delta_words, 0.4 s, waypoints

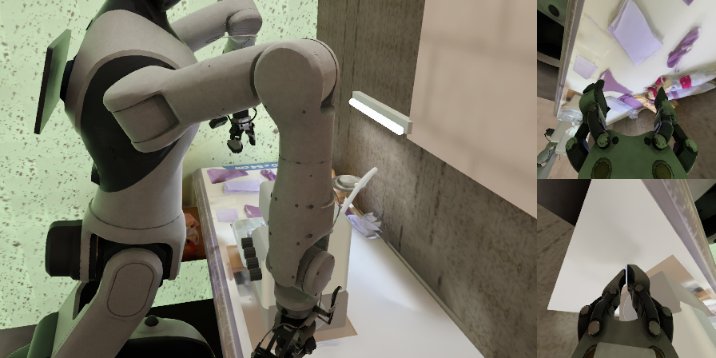R 47 678 644, -3 99 10, -81 -8 58, 2. L -85 536 1471, 9 99 -6, 60 0 80, 82. Camera 713, 0 41 91, 100 0 0

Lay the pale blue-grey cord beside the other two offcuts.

R right 7 up 5 near 6 tipright 1 close 2 L right 0 open 1
